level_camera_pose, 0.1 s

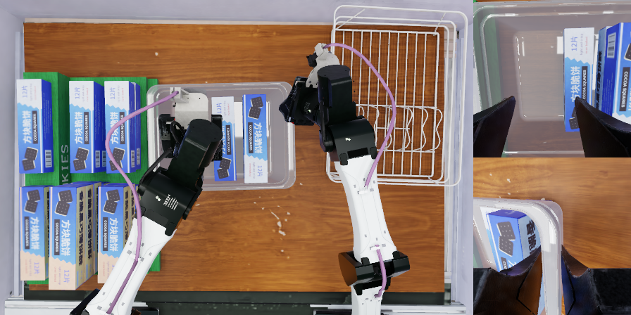R 119 861 108, -39 81 45, 90 43 2, 17. L -89 793 38, -2 79 61, 100 3 -1, 68. Camera 971, 0 100 -2, 100 0 0
R530715277461581545590543502017 L478698260498579561600503499068

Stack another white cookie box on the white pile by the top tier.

R530716277463582544591541501000 L489702259496575567600503502068
